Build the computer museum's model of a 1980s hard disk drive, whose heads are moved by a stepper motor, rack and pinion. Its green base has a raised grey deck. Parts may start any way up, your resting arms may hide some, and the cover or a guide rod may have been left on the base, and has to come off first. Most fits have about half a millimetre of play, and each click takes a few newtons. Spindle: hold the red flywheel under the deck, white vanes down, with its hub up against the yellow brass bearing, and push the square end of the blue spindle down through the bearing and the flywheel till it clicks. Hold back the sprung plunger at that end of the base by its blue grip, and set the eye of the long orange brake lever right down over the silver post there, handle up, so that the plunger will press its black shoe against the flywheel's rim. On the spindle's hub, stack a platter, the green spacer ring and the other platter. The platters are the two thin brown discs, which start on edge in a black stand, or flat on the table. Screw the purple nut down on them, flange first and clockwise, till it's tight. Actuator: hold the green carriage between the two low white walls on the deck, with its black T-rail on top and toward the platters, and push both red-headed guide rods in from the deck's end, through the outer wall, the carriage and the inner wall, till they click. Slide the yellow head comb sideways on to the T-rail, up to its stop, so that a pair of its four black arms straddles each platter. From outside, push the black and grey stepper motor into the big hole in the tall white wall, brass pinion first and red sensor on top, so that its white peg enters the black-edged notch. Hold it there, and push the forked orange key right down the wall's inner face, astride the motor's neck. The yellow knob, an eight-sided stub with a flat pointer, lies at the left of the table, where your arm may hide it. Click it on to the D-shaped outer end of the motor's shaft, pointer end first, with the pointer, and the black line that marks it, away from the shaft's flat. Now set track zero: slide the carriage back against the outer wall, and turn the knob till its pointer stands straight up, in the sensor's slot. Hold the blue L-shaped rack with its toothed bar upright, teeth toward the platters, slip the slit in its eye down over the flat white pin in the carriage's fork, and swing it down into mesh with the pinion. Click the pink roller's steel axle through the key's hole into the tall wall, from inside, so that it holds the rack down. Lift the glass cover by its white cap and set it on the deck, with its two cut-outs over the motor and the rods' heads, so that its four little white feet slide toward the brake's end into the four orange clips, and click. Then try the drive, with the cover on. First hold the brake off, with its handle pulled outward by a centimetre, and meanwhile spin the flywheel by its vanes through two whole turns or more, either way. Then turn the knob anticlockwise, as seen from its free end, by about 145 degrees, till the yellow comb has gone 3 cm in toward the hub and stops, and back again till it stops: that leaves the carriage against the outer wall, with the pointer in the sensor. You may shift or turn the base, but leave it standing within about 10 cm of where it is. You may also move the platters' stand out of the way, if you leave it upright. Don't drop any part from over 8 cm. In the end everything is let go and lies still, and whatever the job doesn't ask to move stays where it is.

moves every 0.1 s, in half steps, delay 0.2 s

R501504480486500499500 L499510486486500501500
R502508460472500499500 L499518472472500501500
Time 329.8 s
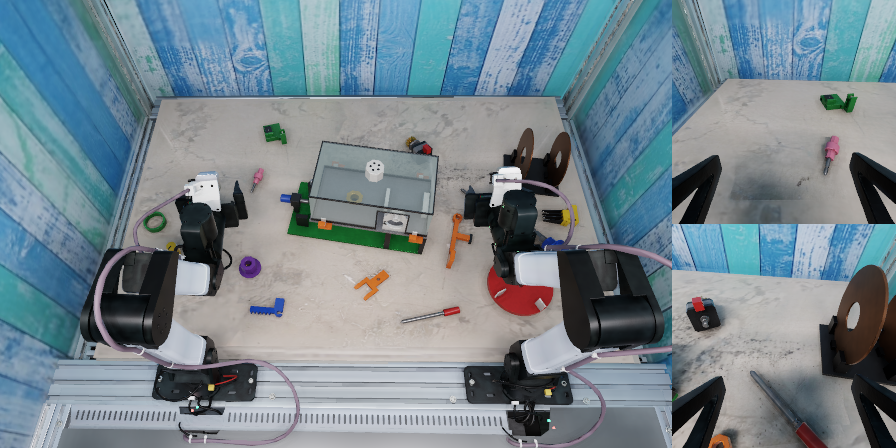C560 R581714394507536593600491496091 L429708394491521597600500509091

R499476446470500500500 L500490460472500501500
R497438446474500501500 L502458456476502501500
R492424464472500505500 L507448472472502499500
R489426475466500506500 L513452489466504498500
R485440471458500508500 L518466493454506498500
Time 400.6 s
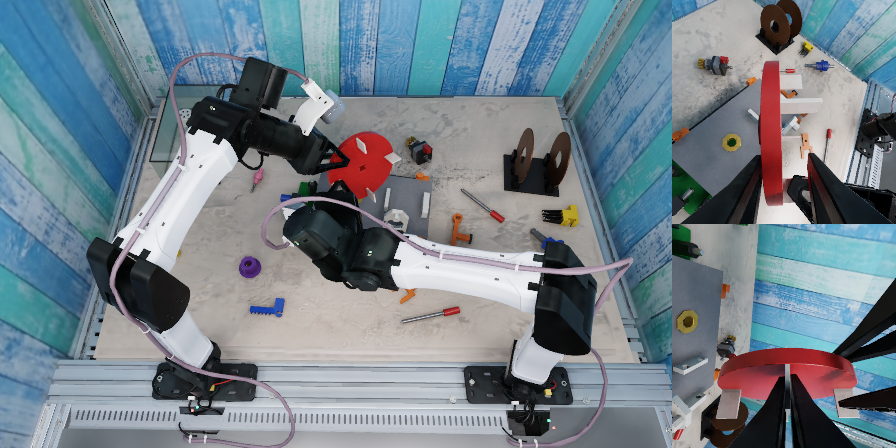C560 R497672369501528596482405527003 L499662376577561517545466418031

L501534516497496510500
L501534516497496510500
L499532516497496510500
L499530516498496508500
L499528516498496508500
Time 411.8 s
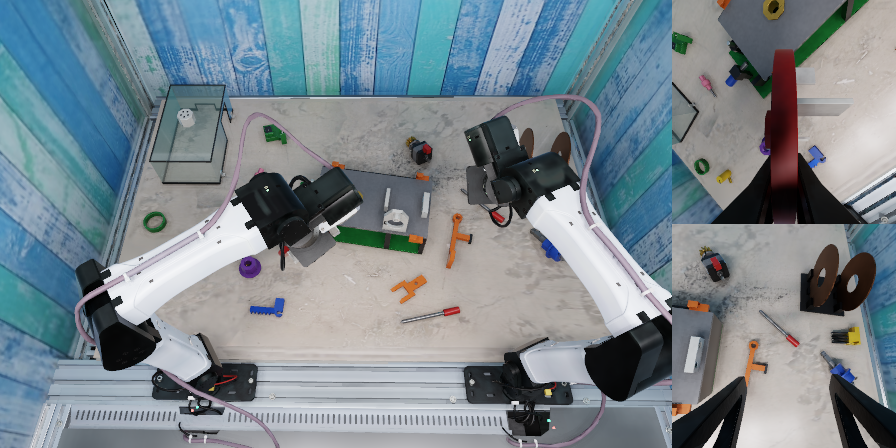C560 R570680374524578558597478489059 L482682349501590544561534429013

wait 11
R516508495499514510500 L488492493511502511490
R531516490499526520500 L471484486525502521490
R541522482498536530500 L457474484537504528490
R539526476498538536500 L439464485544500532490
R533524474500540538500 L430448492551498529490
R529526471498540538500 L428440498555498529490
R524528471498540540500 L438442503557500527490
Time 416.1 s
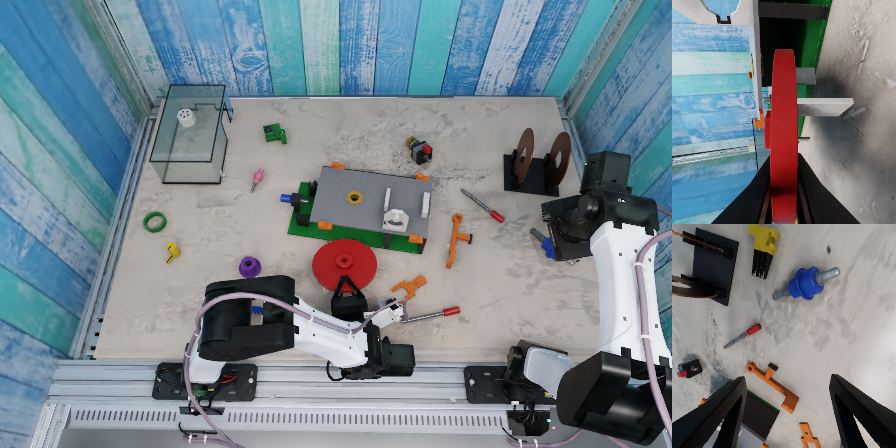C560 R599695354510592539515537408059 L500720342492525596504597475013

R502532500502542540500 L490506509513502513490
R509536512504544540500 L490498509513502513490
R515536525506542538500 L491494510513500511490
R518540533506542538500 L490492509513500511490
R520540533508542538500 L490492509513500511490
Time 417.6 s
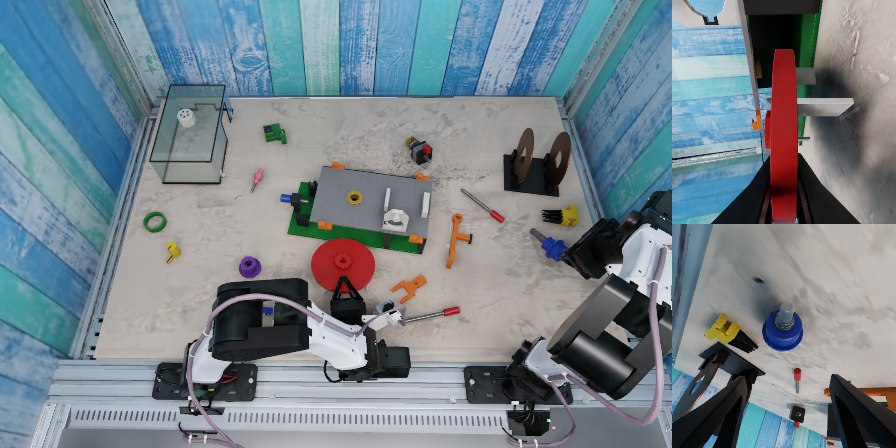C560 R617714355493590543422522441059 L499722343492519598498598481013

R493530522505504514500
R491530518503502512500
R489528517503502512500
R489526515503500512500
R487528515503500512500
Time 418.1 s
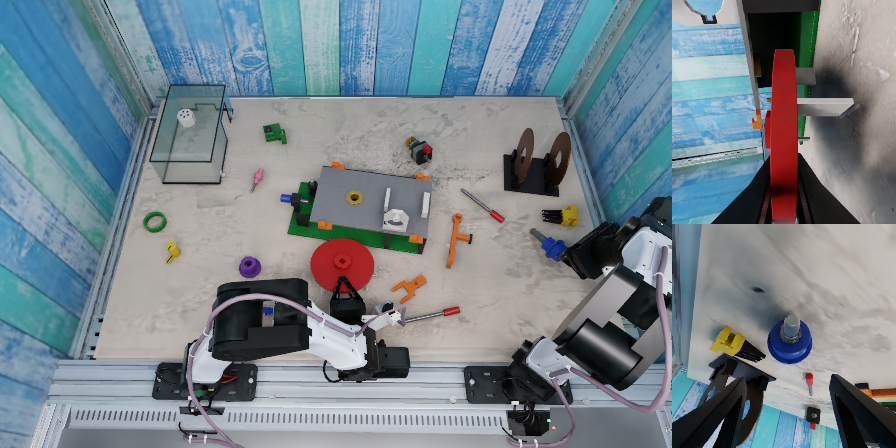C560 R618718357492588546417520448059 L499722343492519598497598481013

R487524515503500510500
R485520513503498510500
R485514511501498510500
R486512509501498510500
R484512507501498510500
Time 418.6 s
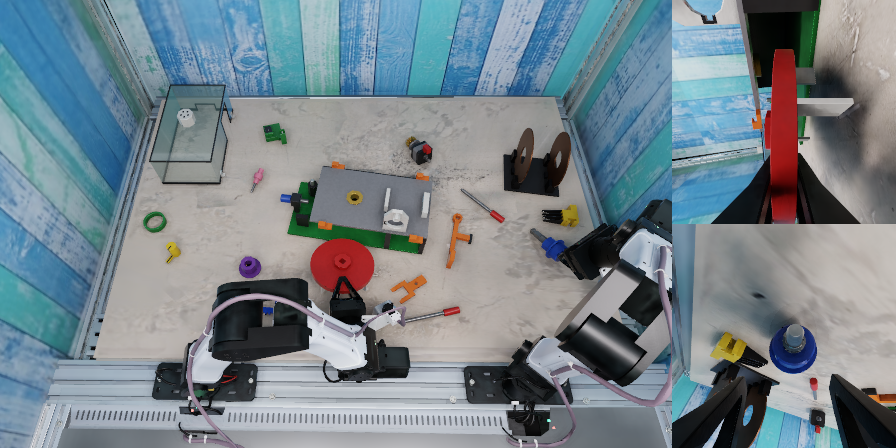C560 R619721358493588547416520450059 L499722343492519598497598481013

R486512507501498510500
R486510505499498510500
R490506503500498506500
R492502504
R496500502
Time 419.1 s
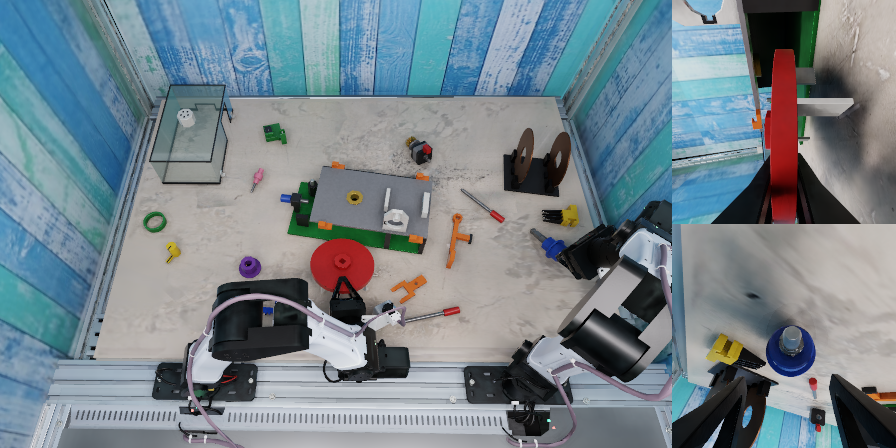C560 R618722359490588547415517450059 L499722343492519598497598481013

hold
hold
hold
R507514510504500498500
R513526519508502496500
R517534525510502495500
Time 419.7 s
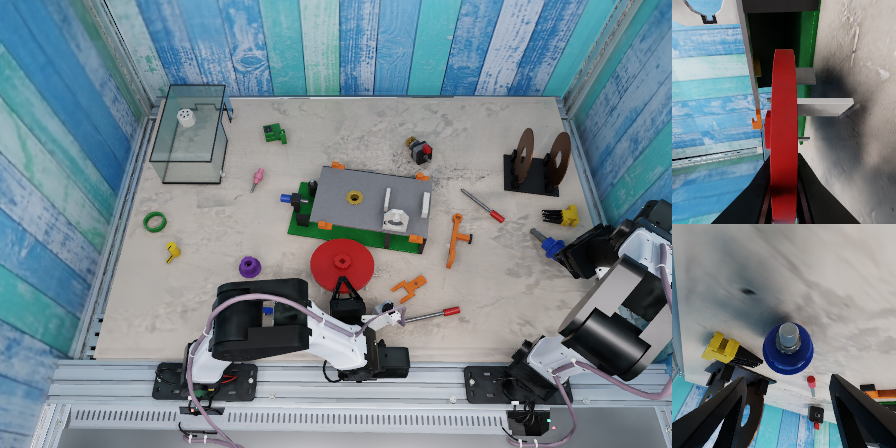C560 R618722359489587548415517449060 L499722343492519598497598481013

R517520521510502495500
R513514521508500494500
R509512516504500496500
R503518510
R500520506498500500500
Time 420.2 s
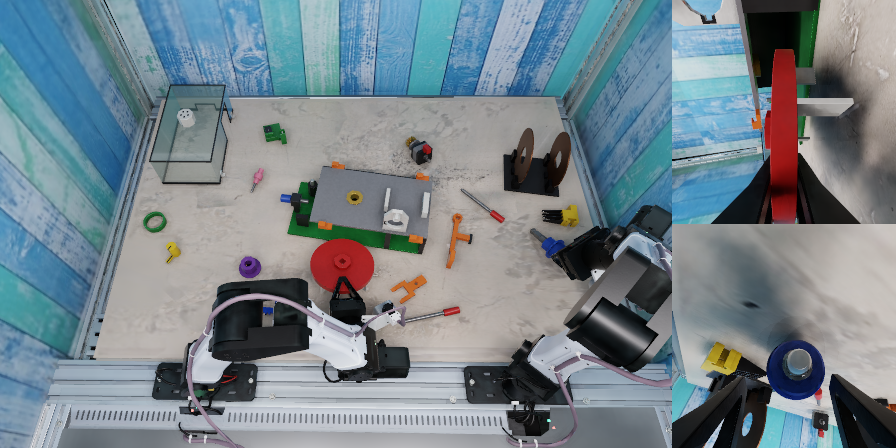C560 R619728362490586551415519450060 L499723343492519598497598481013

R500514504
R500514502498500500500
R498514498496500502500
R496516496
R498512496
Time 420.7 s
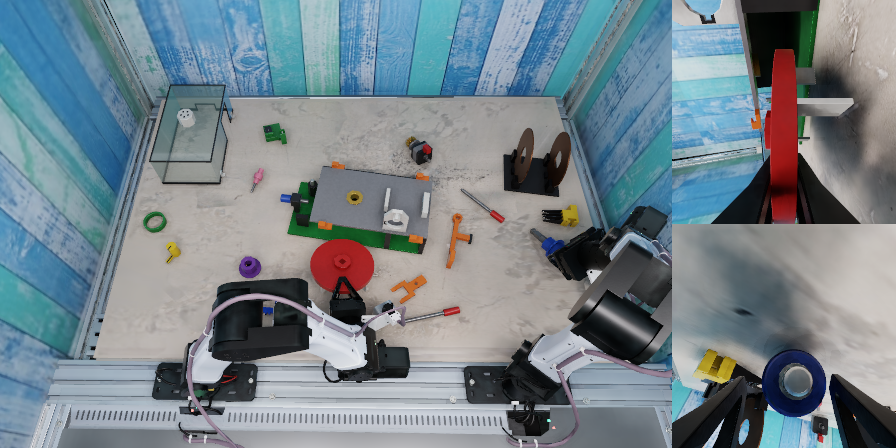C560 R618731362489586550415518450060 L499723343492519598497598480013

R500506498
hold
hold
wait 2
R502502500498500500478 L509500510504500498490
R502500500498500500478 L519500519508500496490
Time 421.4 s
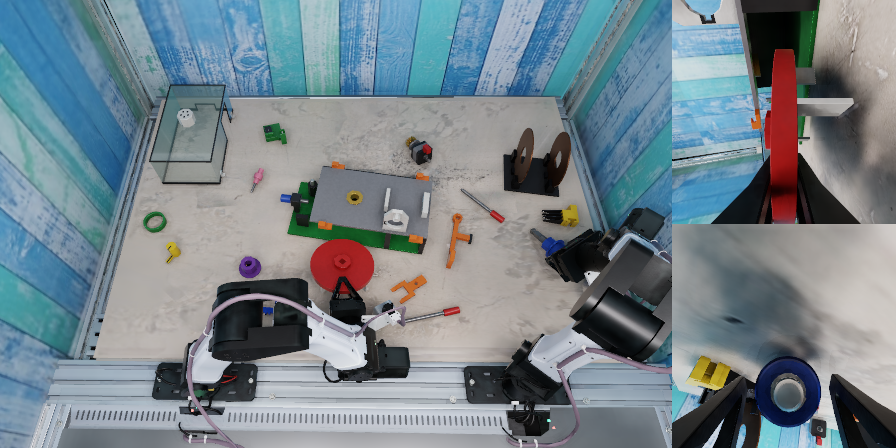C560 R618732362488586549415517450060 L499723343492519598497598480013

R502500500500500500460 L517500521508498496490
R502498500500500498460 L517498519508498494490
R502484500500500498461 L515496515508500494490
R502470500500500498461 L515496515508502494490
R502470500 L511494517510500495490
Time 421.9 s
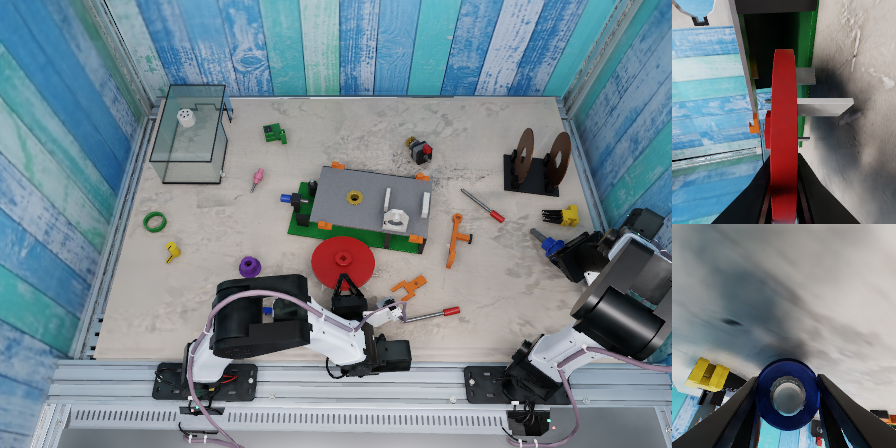C560 R617733362488586549415516449040 L499724345491520598496598480013

R504470502 L513488517510500493490
R506472504 L517484517509500488490
R508472504 L515484515509500490490
R508472506 L515484515509500488490
R508472506 L515482517507498488490
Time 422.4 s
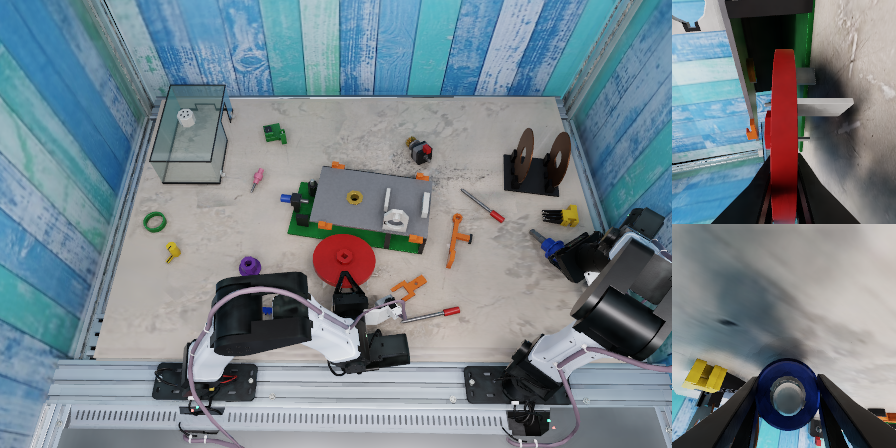C560 R617733361487587548415515449040 L500725347492518598494598482013

R508474506504500494490 L513482517507498486490
R508480506 L513482517507498486490
R504490504 L513482515507500486490
L515482515507500486490
L515480515505500484490
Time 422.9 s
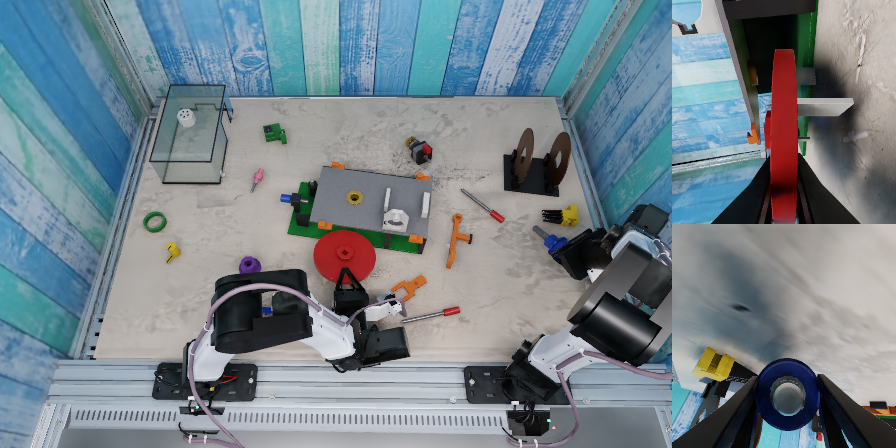C560 R618729362488587549415517450040 L500725349491515598493598484013

L517480519505498484490
L517480521505498480490
L517480525505496478490
L517480527503496476490
L517480529503496474490
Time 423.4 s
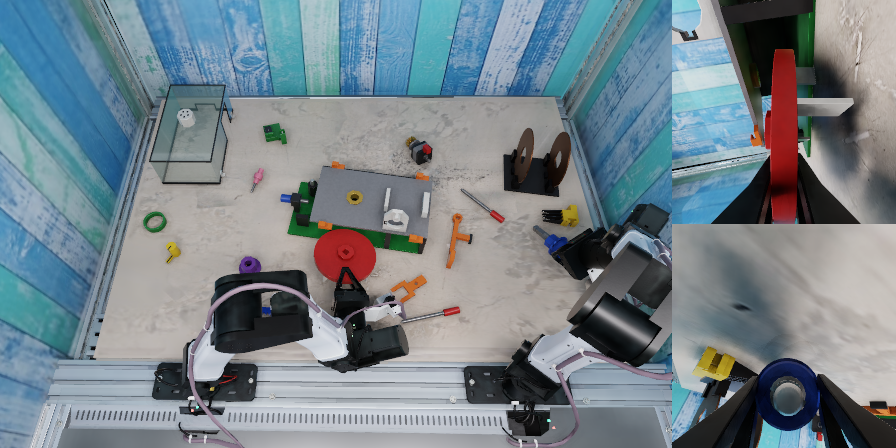C560 R618729362488587549415517450040 L500725350493513599488598486013

L516482531503496472490
L516482531505494472490
L516482533505494472490
L514484533505494472490
L512484533505494472490
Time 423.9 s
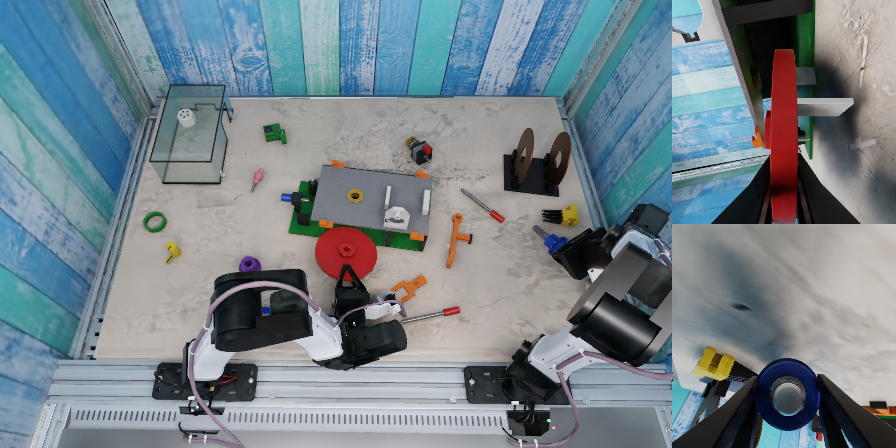C560 R618729362488587549415517450040 L501725351494513599487598486013

L512484533507494474490
L512486533507494474490
L510486533507494474490
L510484533507494474490
L510482533505494474490
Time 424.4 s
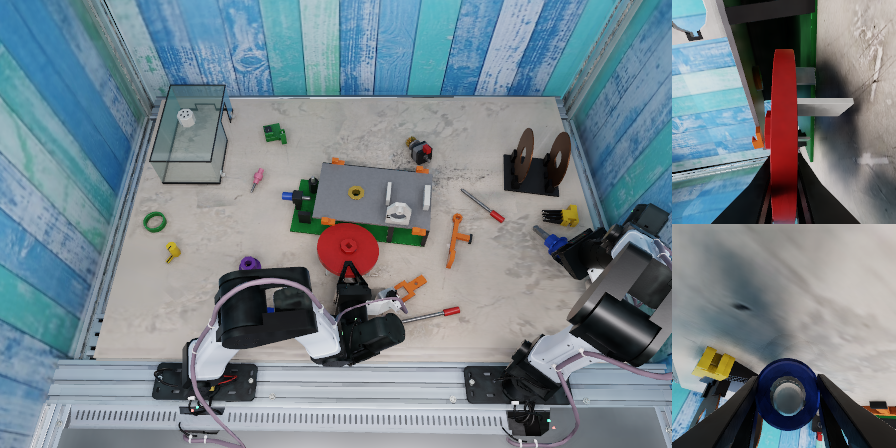C560 R618729362488587549415517450040 L502725353494512599489599488013

L510482537507494474490
L512482541507494472490
L510484543507494472490
L510484543507496474490
L508486544507496476490
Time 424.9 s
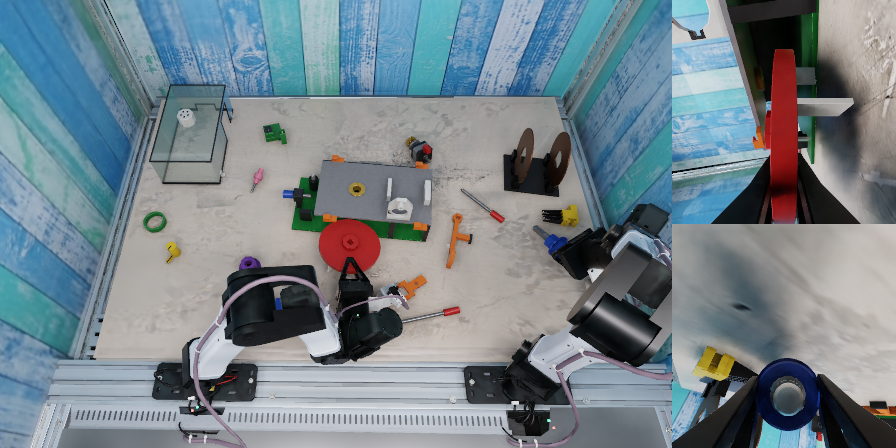C560 R618729362488587549415517450040 L503725356494510599489599489013

L508486544507496476490
L506486544507496478490
L506488546507498478490
L508488546507498480490
L508488548507498480490
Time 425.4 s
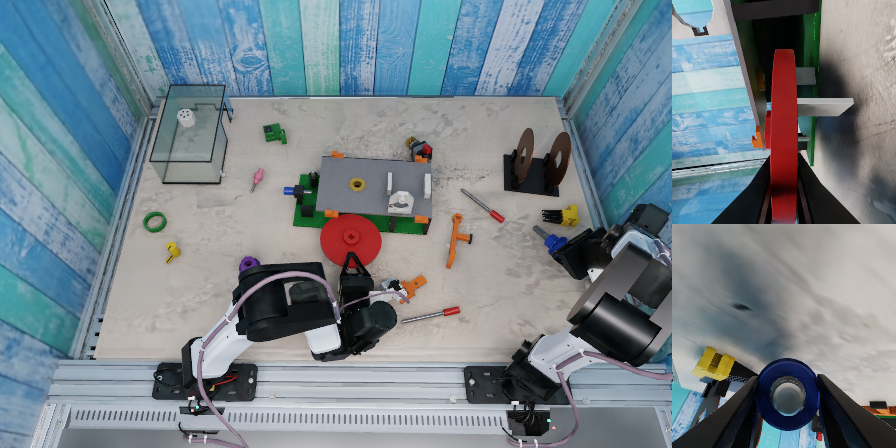C560 R618729362488587549415517450040 L503726359494508599492599491013

L508488548507498482490
L520490535507502484490
L531490518507508484490
L531492518507510484490
L527494519505508484490
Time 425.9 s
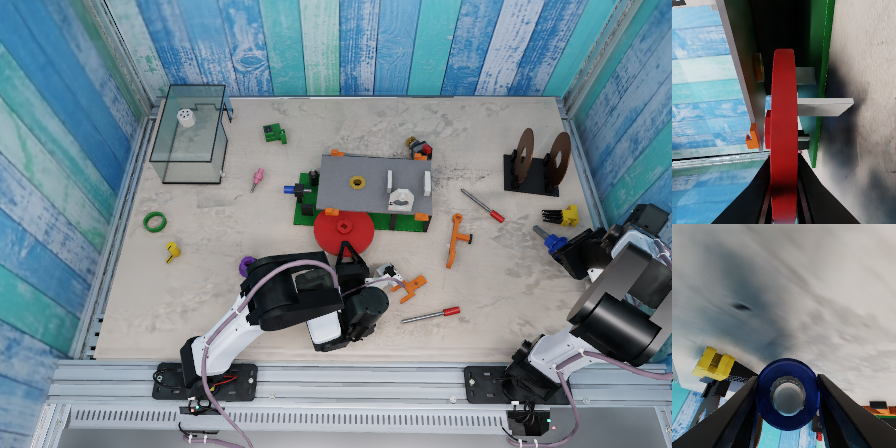C560 R618729362488587549415517450040 L500726366488506599494600493013

L525496521505508484490
L523496517505508486490
L523496513505510486490
L524496509503510486490
L524498509503510488490
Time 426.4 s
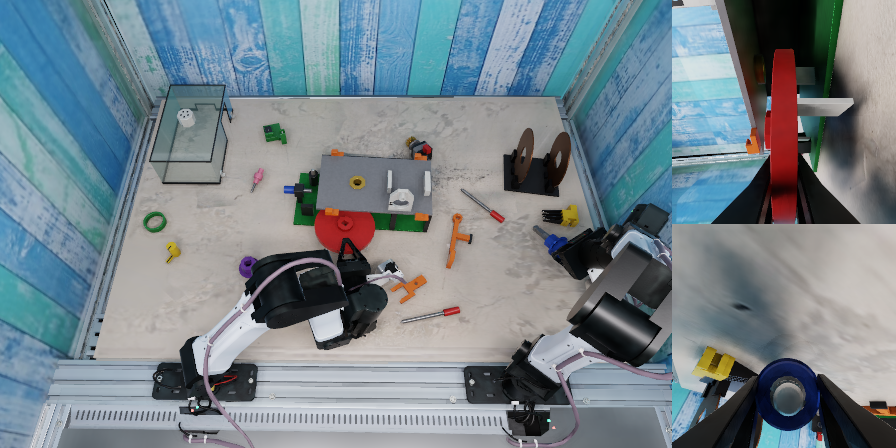C560 R618729362488587549415517450040 L501726367487505599495600494013

L524498509503510488490
L524498509503510488490
L522498507503508488490
L518498505502508492490
L512498503500506494490
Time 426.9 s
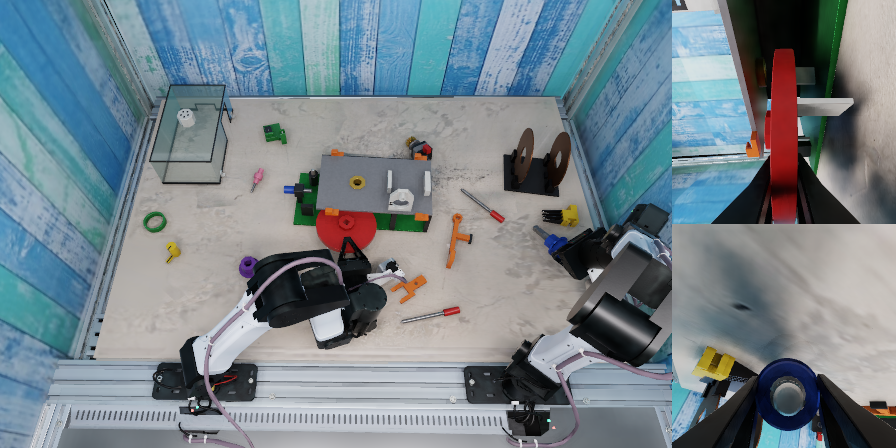C560 R618729362488587549415517450040 L502726368488504599497600495013

L508496500
L504498500
hold
hold
hold
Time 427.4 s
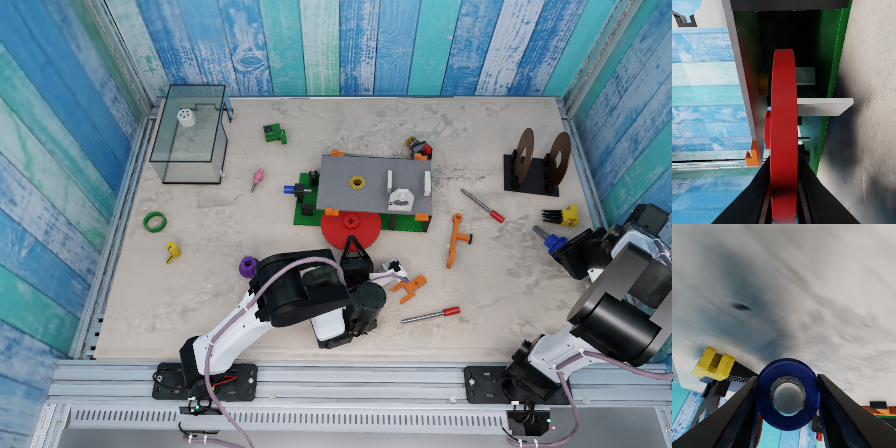C560 R618729362488587549415517450040 L504726369492504600499600495013

hold
hold
hold
hold
hold
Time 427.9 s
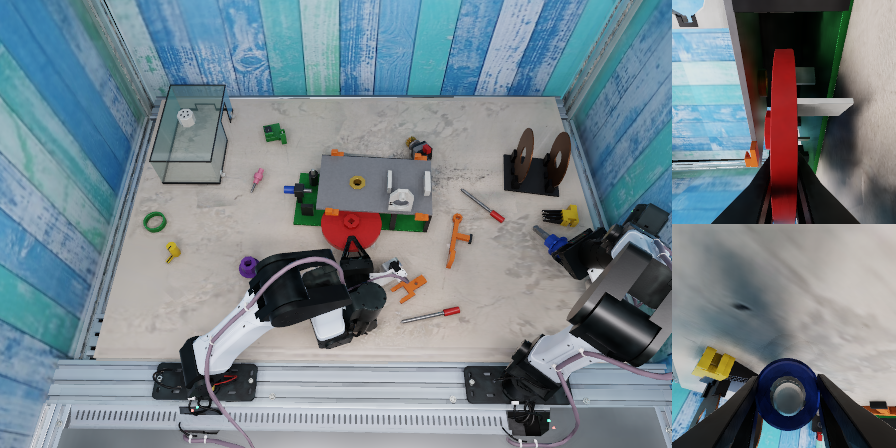C560 R618729362488587549415517450040 L504726369492505600500600496013

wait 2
L504500508
L509504518498500504490
L513504527
L512502531
L510500533
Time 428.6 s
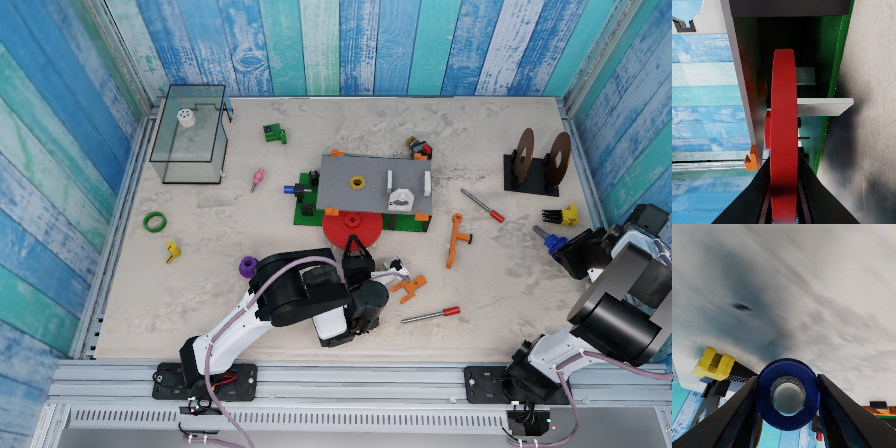C560 R618729362488587549415517450040 L505726370491505599499600495013

L510498531502502498490
L511498527
L509500522
L507504520504502500490
L505504520
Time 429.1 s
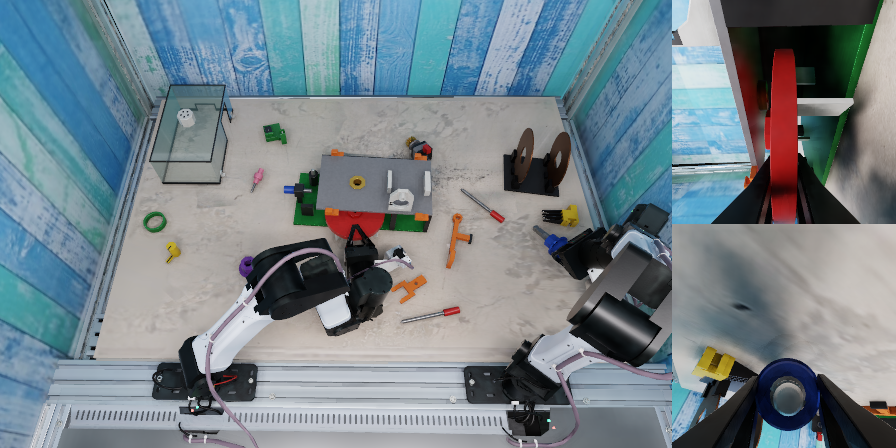C560 R618729362488587549415517450040 L506725376490506599500600494013

L503504520
L503498514506502496490
L503494510506502494490
L502494504508500492490
L500494504506500492490
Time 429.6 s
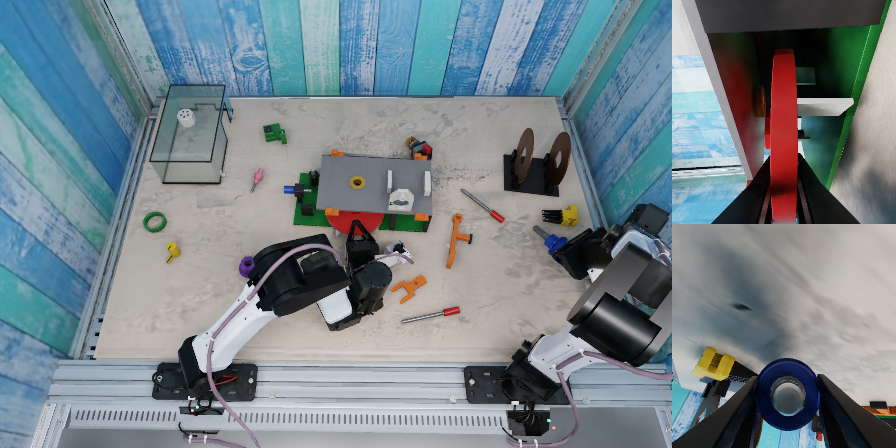C560 R618729362488587549415517450040 L506726379490506599497600494013

L500494504506500492490
L500494502506500494490
L500494504506500492490
L500494504506500492490
L500494502506500492490
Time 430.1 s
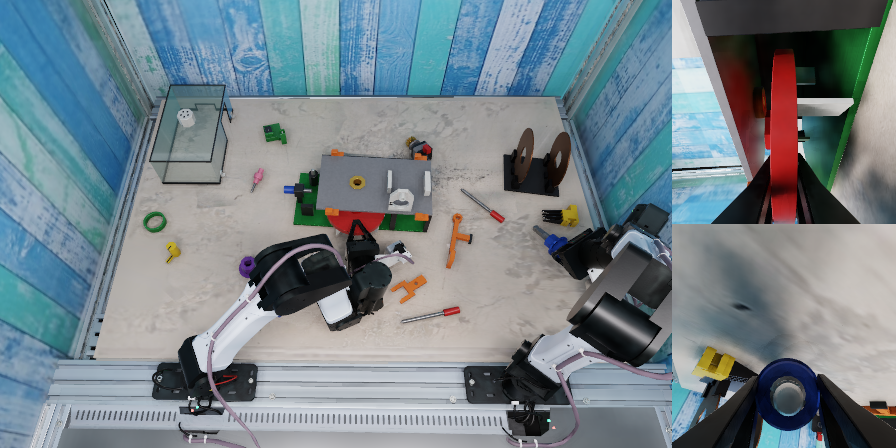C560 R618729362488587549415517450040 L507726379490505599497600495013

L500496502504500494490
hold
hold
hold
hold
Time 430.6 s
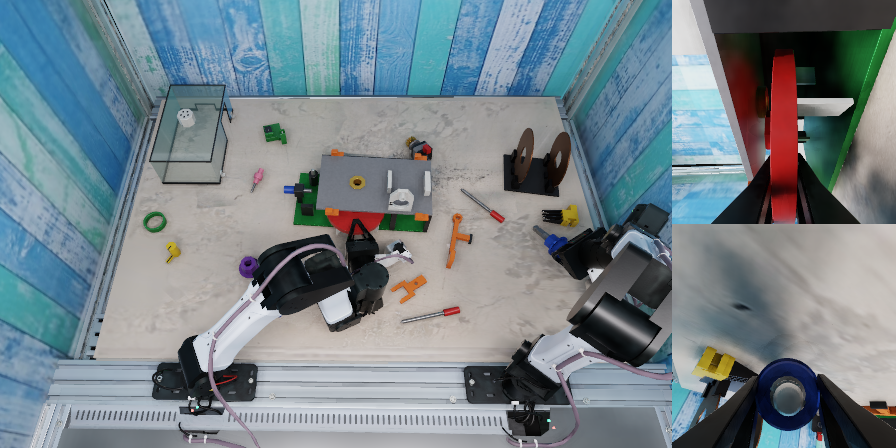C560 R618729362488587549415517450040 L507726379490503599499600497013

hold
L502502502498500500490
L504508504494500502490
L504510506494500502490
L504510508492500504490
L504508508492502504490
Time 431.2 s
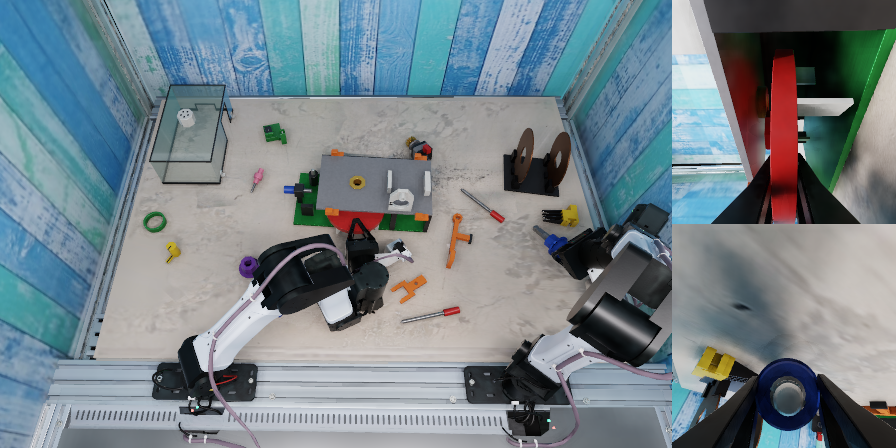C560 R618729362488587549415517450040 L507726380490503599500600497013

L504508508492502506490
L505506514492502506490
L505504522492504506490
L505502526494504506490
L505502528494504506490
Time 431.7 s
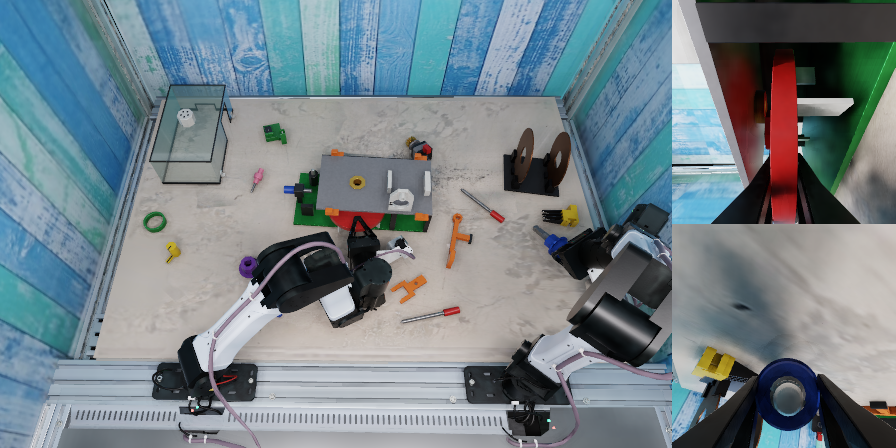C560 R618729362488587549415517450040 L508726382489504599501600496013

L505500528496502504490
L507500526
L507500518
L507504514498502506490
L505506514498502506490
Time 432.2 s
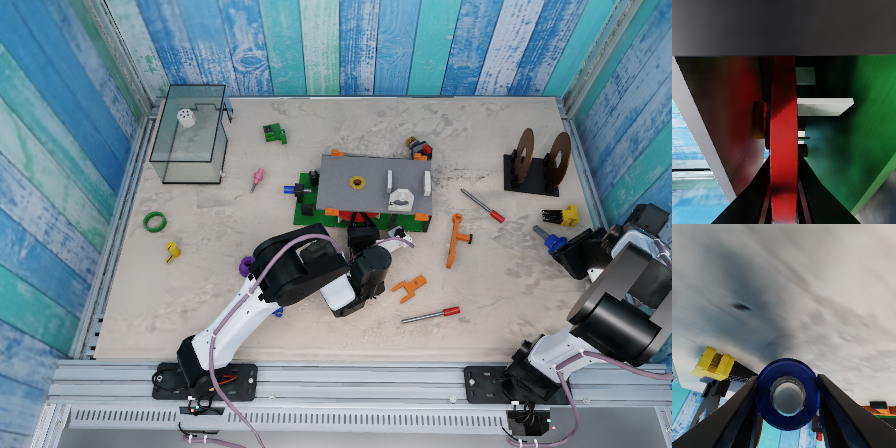C560 R618729362488587549415517450040 L508725388490505599502600496013

L503506516
L501504514
L502502508500500502490
L504500502502500502490
L504502498
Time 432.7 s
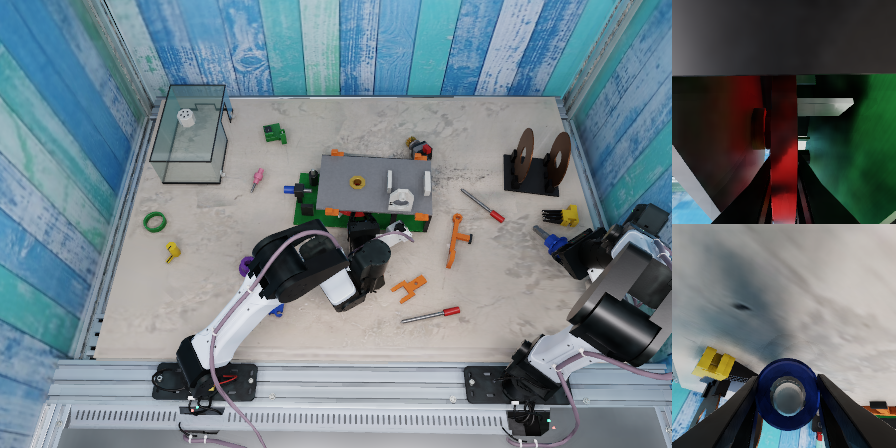C560 R618729362488587549415517450040 L508725391490504599501600496013

L502502498
hold
hold
hold
hold
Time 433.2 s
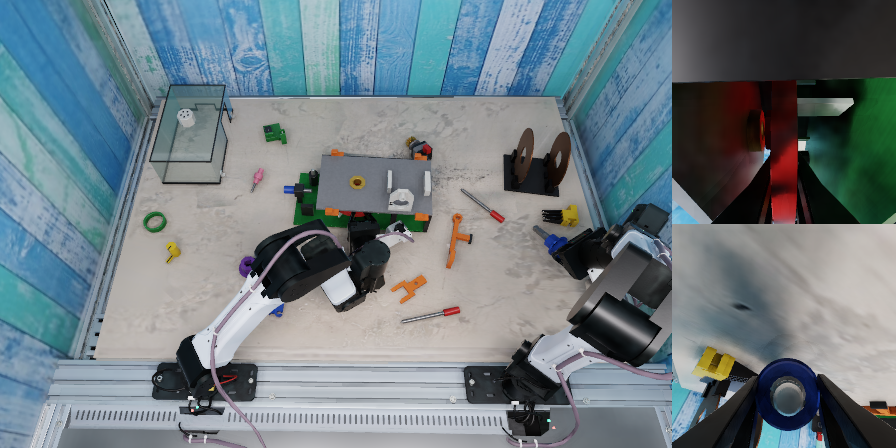C560 R618729362488587549415517450040 L508726391490504599500600496013

R500472502 L502502498
R498444504500496498490 L502504498
R491430518504480492490 L500500498
R479428525507466484490 L500496498
R467446528507456482490
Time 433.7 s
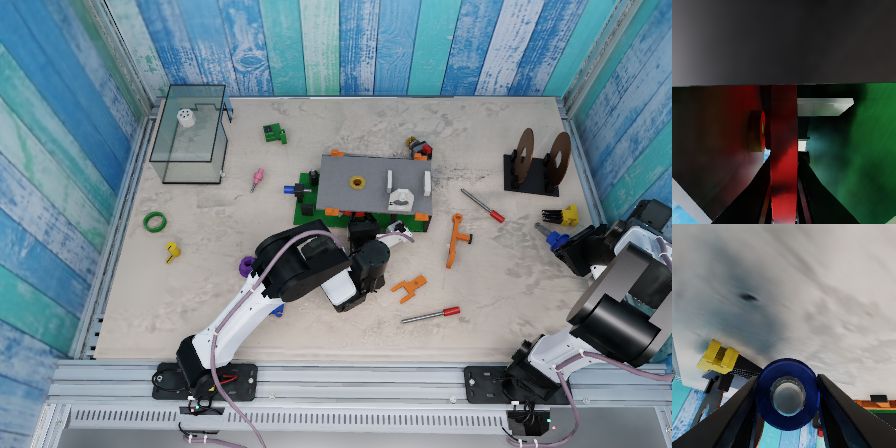C560 R618725363488587549416518449040 L508726391490503599501600497013

R461458526505450480490
R463462526507448478490
R465460528509448476490
R464462530511448477490
R462462530511446475490
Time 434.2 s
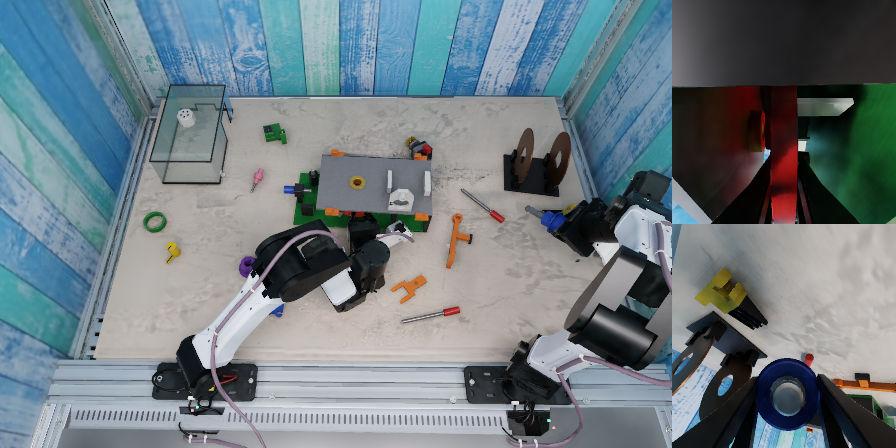C560 R613715370484586549435529430040 L508726391490503599501600497013

R462464530511446475490
R462464530511446475490
R463466528511448477490
R461470526511448477490
R459472524511448477490
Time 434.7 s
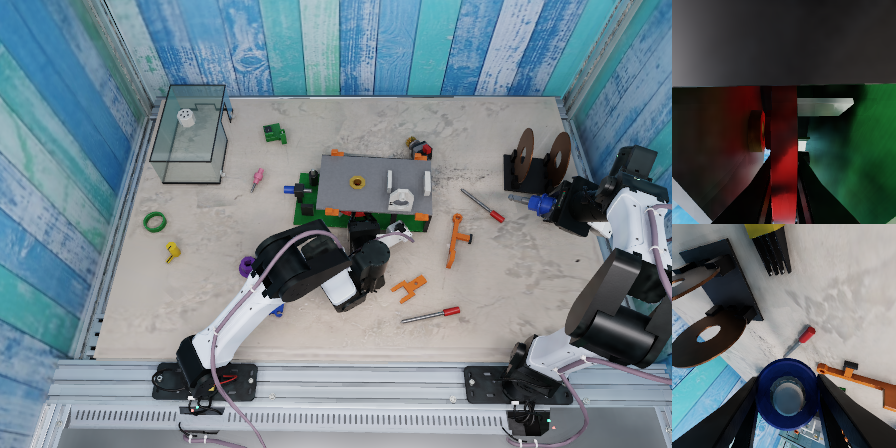C560 R605707377480584551465542416040 L508726391490503599501600497013

R457474524511448477490
R457474524511448477490
R457474526511448475490
R457474524513448475490
R455474522513448475490
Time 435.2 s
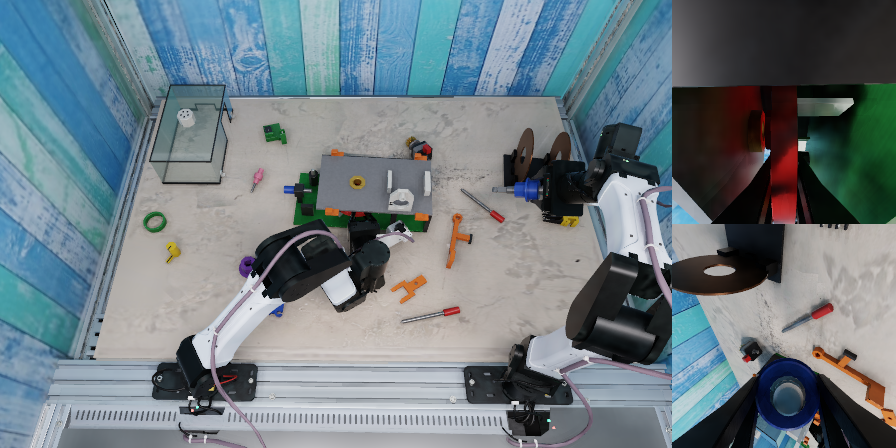C560 R596699383475582551499553415040 L508726391490503599501600497013

R457476520513448475490
R455474520515448475490
R455474518515448475490
R453474518515448475490
R451474518517448475490
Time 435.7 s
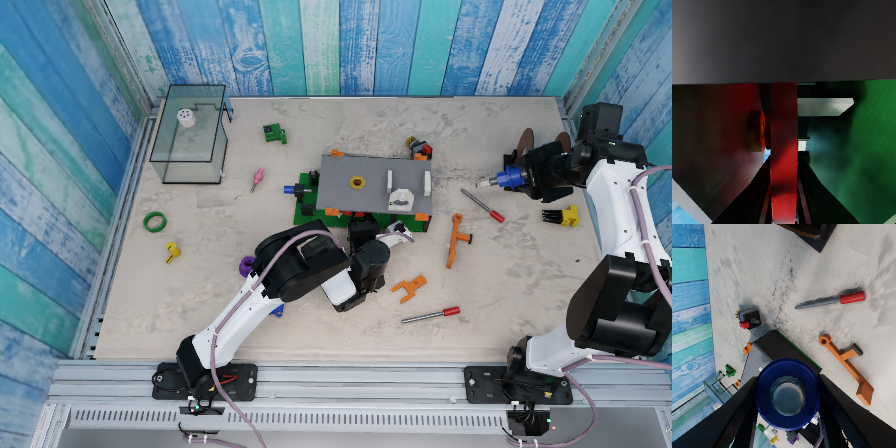C560 R585691386470581550532558426040 L508726391490504599500600496013

R451476518517448475490
R453484522519450475490
R453490528519450475490
R452498534521450475490
R450500537521450475490
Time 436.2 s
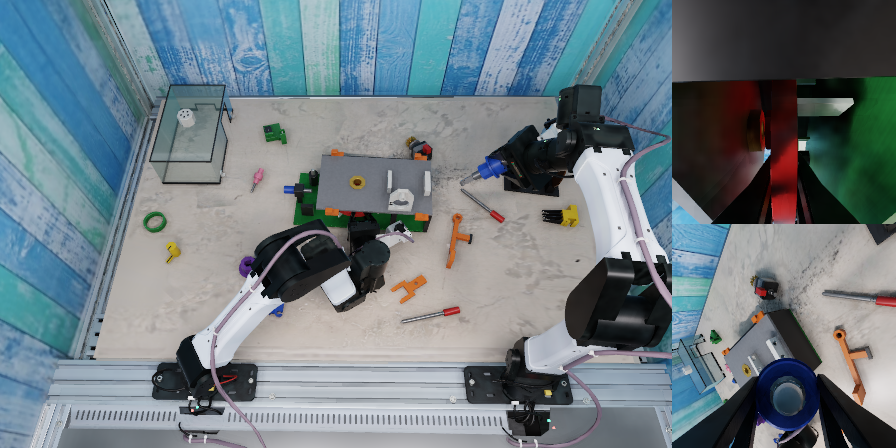C560 R574684389464580549560560447040 L508726391490504599500600496013

R448500539523450477490
R448496543527450477490
R446496543529450477490
R442494543531450478490
R438492545533450478490
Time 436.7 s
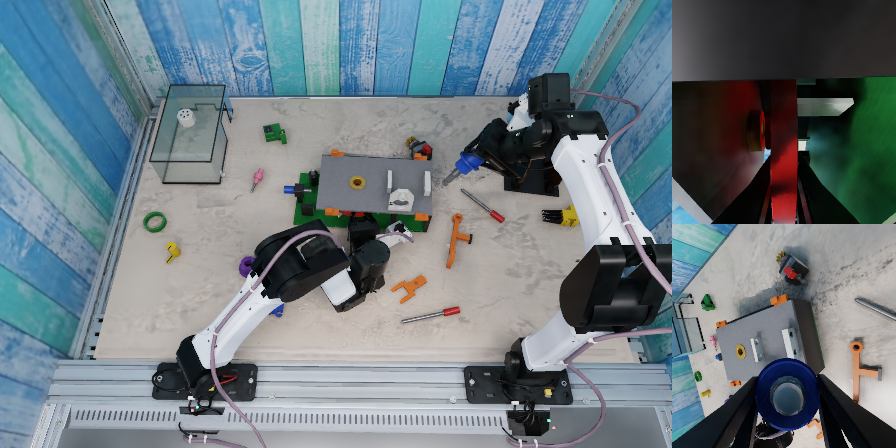C560 R562684393458579544579556475040 L508726391490504599500600496013

R438492547535450478490
R436492547537450480490
R436492547537450480490
R434492545537450482490
R430492542539450482490
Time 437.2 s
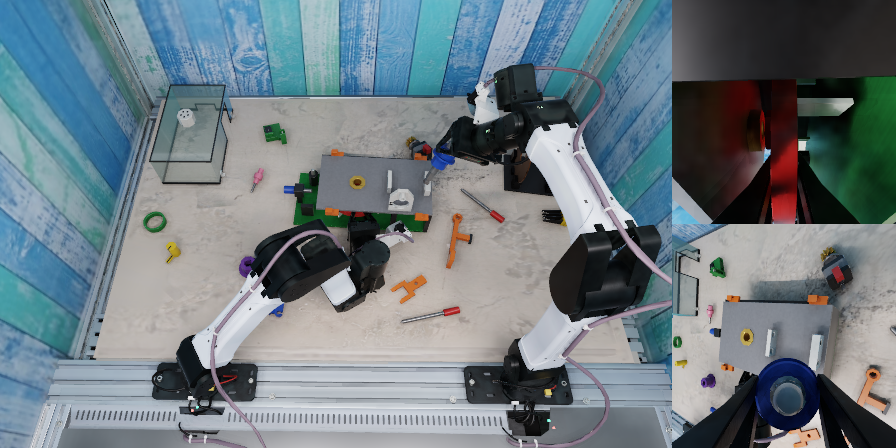C560 R548684396453578540587548509040 L508726391490504599500600496013

R428492540539450482490
R426494538539450484490
R424494536541450484490
R422496534541452486490
R420496530541452486490
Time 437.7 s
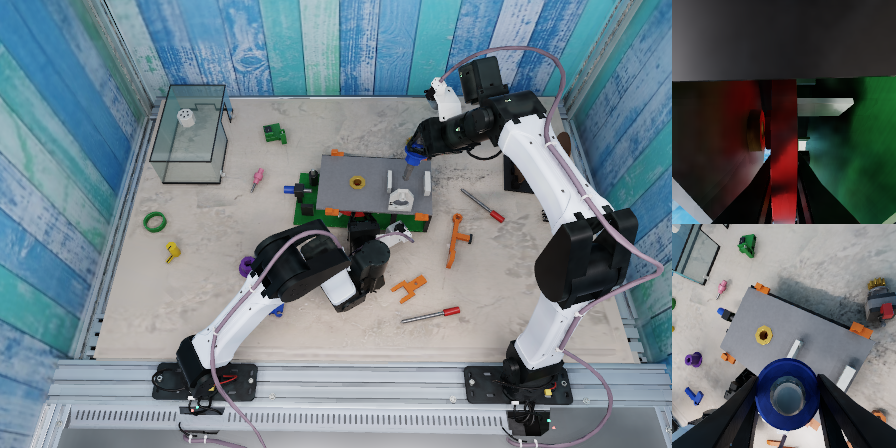C560 R534683399448577536583536543040 L508726391490504599500600496013

R418494530543452486490
R416494528543452488490
R417494526545452488490
R423500524541456490490
R431502524538460492490
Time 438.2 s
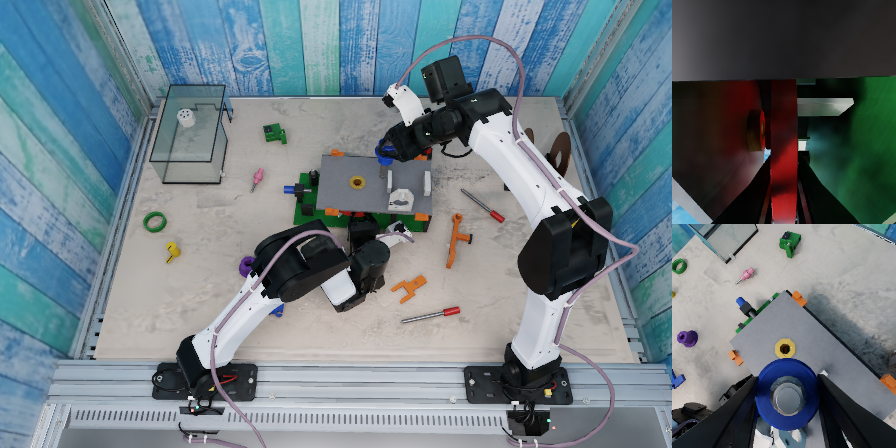C560 R518683399443575532567520571040 L508726391490504599500600496013

R447516525532470496490
R461526528528478497490
R472530529524486499490
R481542525518490499490
R487544523512494499490
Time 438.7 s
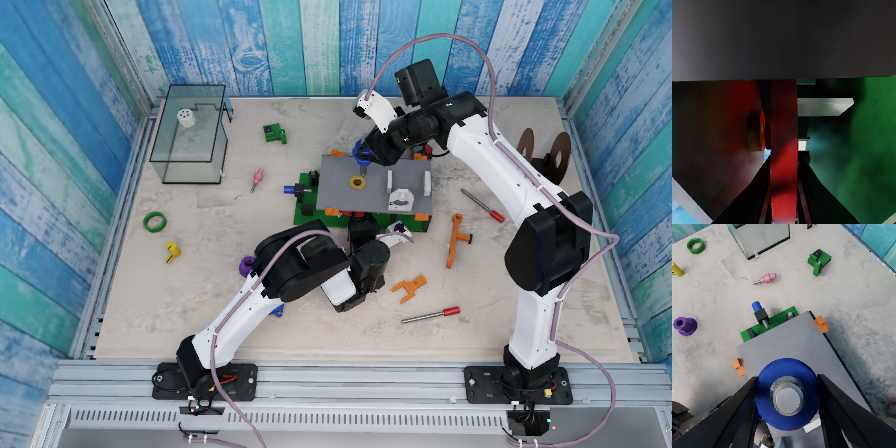C560 R508684398439573530551507586040 L508726391490504599500600496013

R489538523512496501490
R489532523512496501490
R489530521510498501490
R491528520510498501490
R491530520510498501490
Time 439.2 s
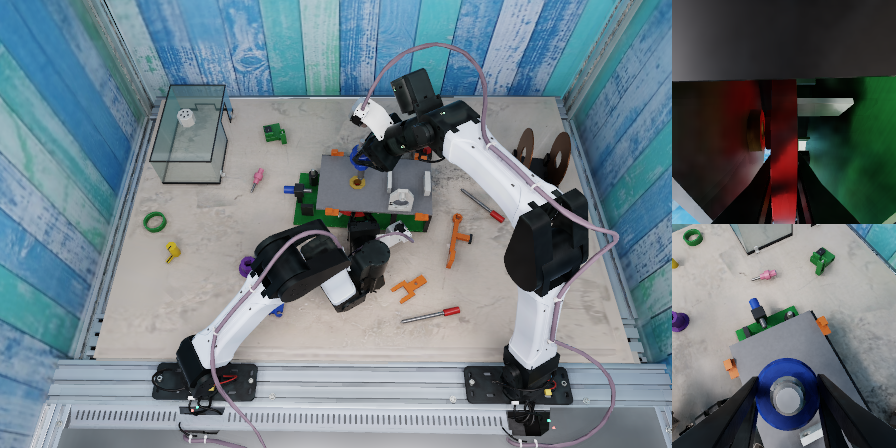C560 R507689399439573531548504587040 L508726391490504599500600496013

R491534518508498500490
R491528518508498500490
R491520520510498501490
R491518518510498501490
R493520518508498500490
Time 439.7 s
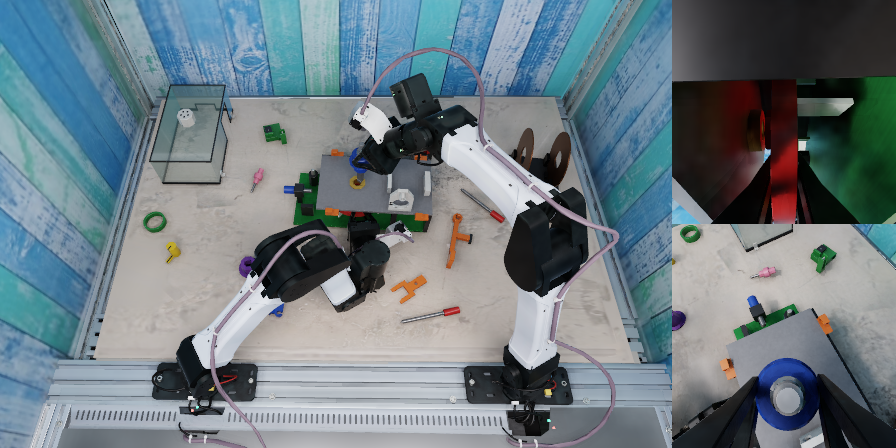C560 R506691399439573531548504587040 L508726391490504599500600496013

R493520516508498500490
R493518516508498500490
R493516514506498500490
R495510514
R495504510
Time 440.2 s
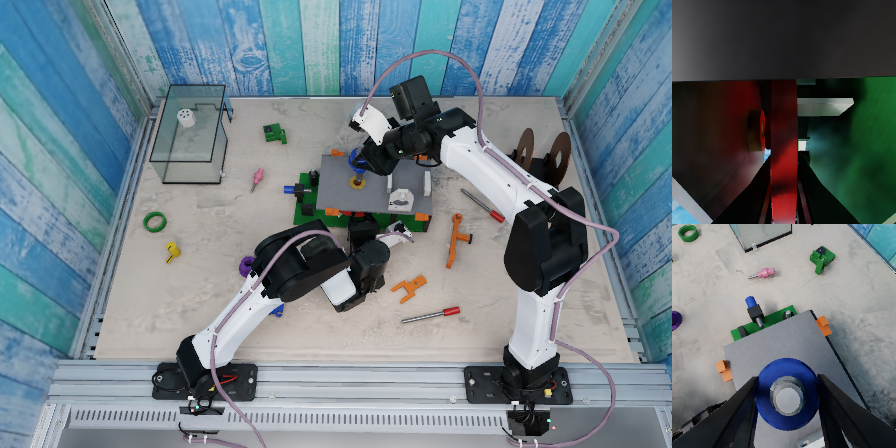C560 R506692400438572532548502588040 L508726391490504599500600496013

R498502504
hold
hold
hold
hold
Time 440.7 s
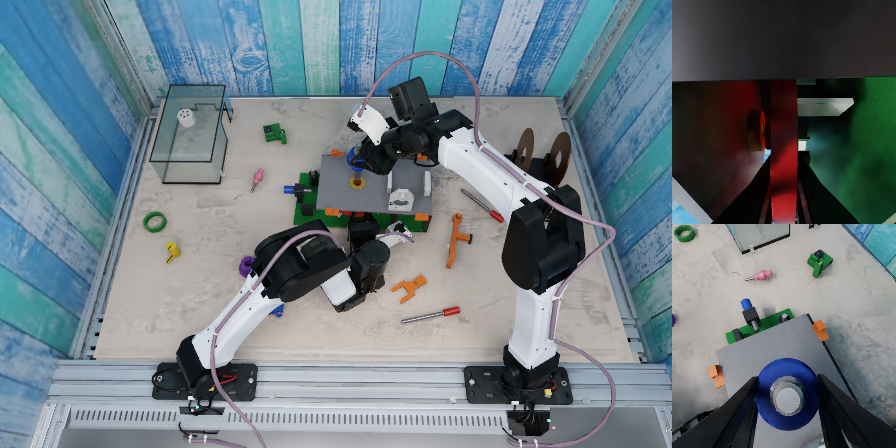C560 R505693401438571533547500588040 L508726391490504599500600496013

R500506500
R498514502500500500490
R498518502
R498522504
R496514504
R498512502
R498512500
